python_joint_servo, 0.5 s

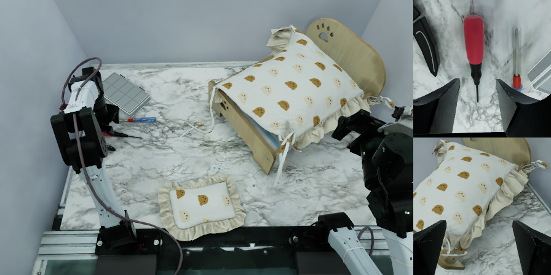R joints 8 29 57 -39 23 20, 211 -333 347, 94 -27 -19, -31 -91 -26, 92. L joints 14 124 100 -61 -10 -64, 410 407 58, 4 18 -98, 98 -19 0, 51. Camera -164 46 957, 50 1 -87, -1 -100 -2
right.servo_j([0.146, 0.512, 0.989, -0.676, 0.398, 0.345])
right.gripper.move(0.092)
left.servo_j([0.252, 2.156, 1.750, -1.070, -0.173, -1.122])
left.gripper.move(0.051)

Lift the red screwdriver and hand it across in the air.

left.servo_j([0.270, 2.191, 1.734, -1.050, -0.143, -1.114])
left.gripper.move(0.050)
